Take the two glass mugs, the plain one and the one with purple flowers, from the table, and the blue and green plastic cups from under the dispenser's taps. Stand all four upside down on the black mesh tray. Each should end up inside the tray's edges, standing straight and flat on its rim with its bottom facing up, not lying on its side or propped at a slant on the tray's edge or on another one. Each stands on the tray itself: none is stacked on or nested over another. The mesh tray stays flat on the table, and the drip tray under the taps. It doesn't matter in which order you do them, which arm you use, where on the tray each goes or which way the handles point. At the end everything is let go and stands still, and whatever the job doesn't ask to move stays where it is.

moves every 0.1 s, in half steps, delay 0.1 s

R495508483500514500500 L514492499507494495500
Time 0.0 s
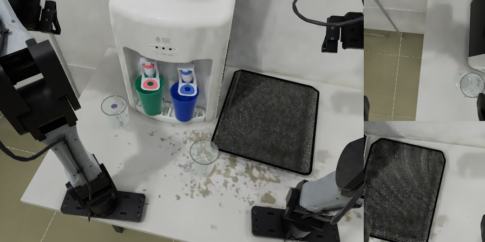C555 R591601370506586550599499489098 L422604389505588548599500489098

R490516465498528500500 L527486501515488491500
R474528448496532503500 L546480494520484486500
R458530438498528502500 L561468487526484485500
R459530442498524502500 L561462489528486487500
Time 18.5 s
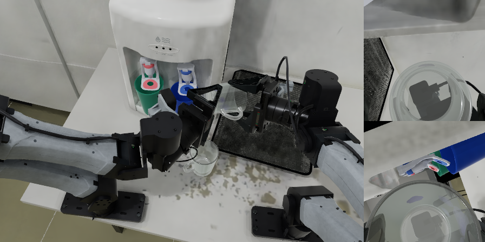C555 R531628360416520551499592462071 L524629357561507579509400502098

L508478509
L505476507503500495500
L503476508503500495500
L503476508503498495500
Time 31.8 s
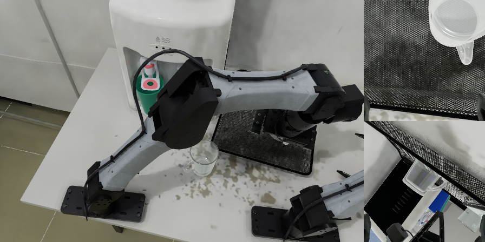C555 R607658340438538569460560431098 L560656350494596528594515469098

L425476467457538510500
L418474472455536510500
L410474475455534512500
L404476477453534512500
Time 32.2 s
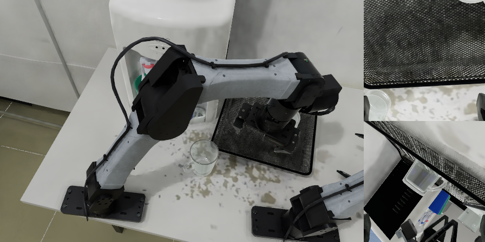C555 R607658340438538569460560431098 L547656348488599505586513451098

L402476475453532512500
L406474476455530510500
L431474476466524504500
L439476478470518501500
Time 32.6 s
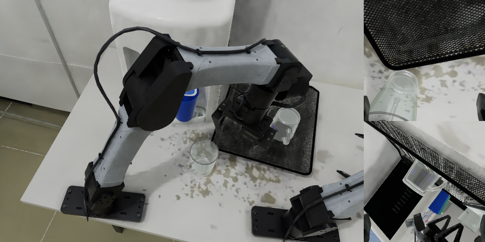C555 R607658340438538569460560431098 L535656347481597488580509440098

L445478479474514501500
L448480481476510500500
L457478485482508499500
L464480482486506499500
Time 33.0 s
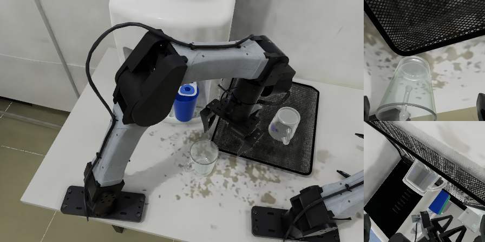C555 R607658340438538569460560431098 L529657346478595480577505437098

L470482481489504496500
L472486481489504498500
L475486484491502497500
L479488487493502497500
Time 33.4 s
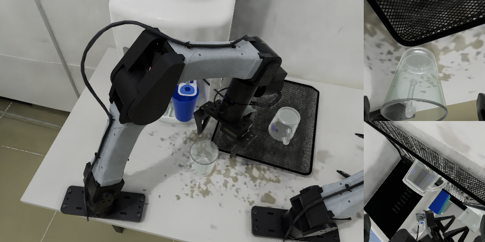C555 R607658340438538569460560431098 L525658345475594476576503435098

L477488486493500497500
L482486489495500495500
L488482492497500492500
L495480493499500492500
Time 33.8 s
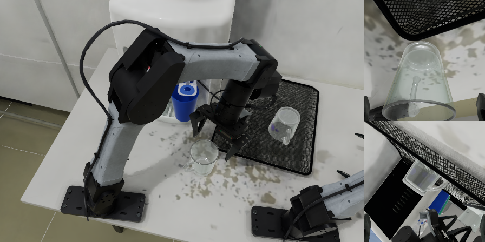C555 R607658340438538569460560431098 L523659344474593474576503435098

L497480492499500492500
L495480493499500492500
L495482493499500492500
L497482494499500494500
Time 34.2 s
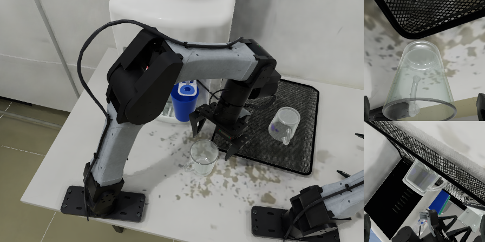C555 R607658340438538569460560431098 L523657344476594474576501434098

L497490496
hold
hold
hold
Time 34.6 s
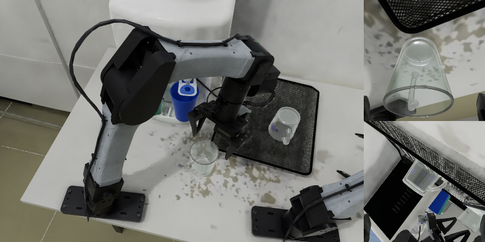C555 R607658340438538569460560431098 L523656343478594474575500434098

hold
L496514499
L492530499502498498500
L489544496
L493548495503498495500
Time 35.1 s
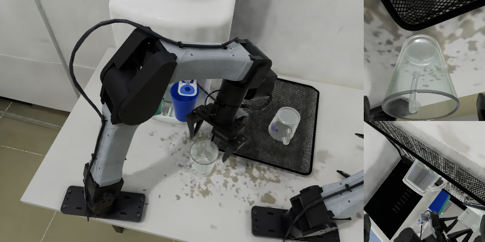C555 R607658340438538569460560431098 L519661342475593472576501435098

L506536499503500493500
L510532500505500493500
L512528500505500493500
L508528499503500495500
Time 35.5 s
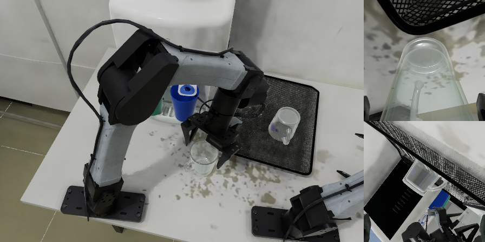C555 R607658340438538569460560431098 L518665341476593472576500435098

L508518501503500495500
L508516501503500495500
L506516497
L503518495
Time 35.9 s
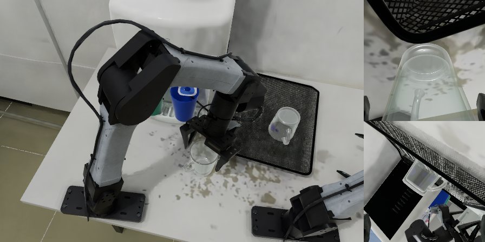C555 R607658340438538569460560431098 L518668341476593472576500435098

L503516495
L506514497
L508508499
L510504500
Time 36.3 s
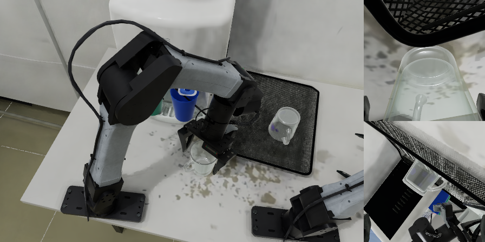C555 R607658340438538569460560431098 L516670340476593472576500435098

L510502500
L510500500
L508500499
L508500499
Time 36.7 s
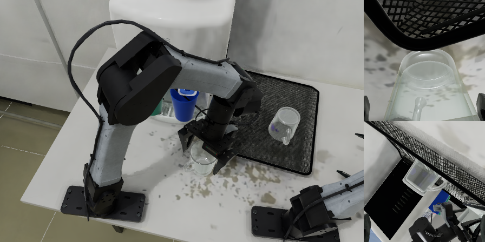C555 R607658340438538569460560431098 L517671340477593473576500435098

L506500499
hold
hold
hold
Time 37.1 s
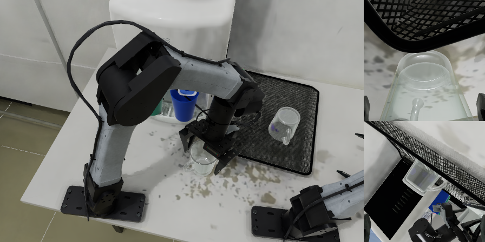C555 R607658340438538569460560431098 L518671340478594473576500435098

hold
L500500500498500502493
L500500500498500502493
L500500500498500502486
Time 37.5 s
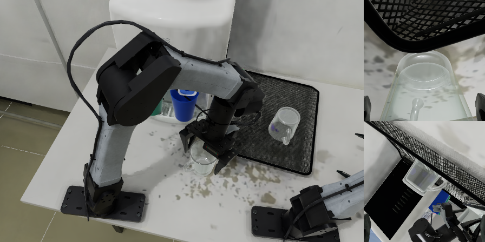C555 R607658340438538569460560431098 L518671340478594473576500435092

L500500500498500502486
L500500500498500502486
L500500500498500502486
L500500498498500502486
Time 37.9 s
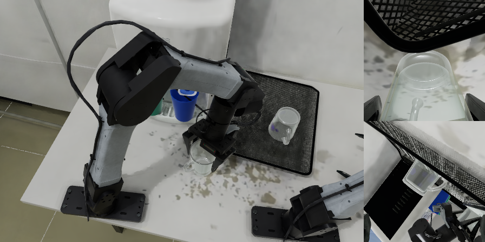C555 R607658340438538569460560431098 L518670340478594473576499435070

L498502498498500502486
L496502499498500502486
L496502499500500502493
L496502499500500502493
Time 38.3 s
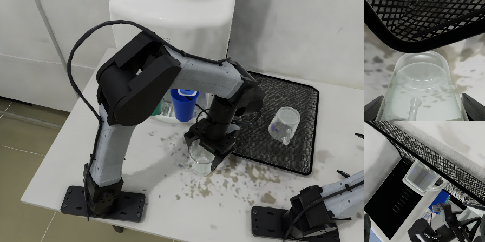C555 R607658340438538569460560431098 L518670340478594473576499435069

L493502497499500504493
L491500496
L491484497
L494470499
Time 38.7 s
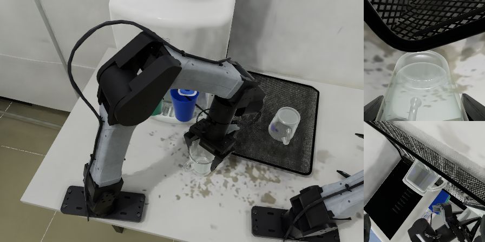C555 R607658340438538569460560431098 L518670340477593473576500435069

L507448503507502493490
L520430509513504481490
L527434505521508468490
L529438505527510459490
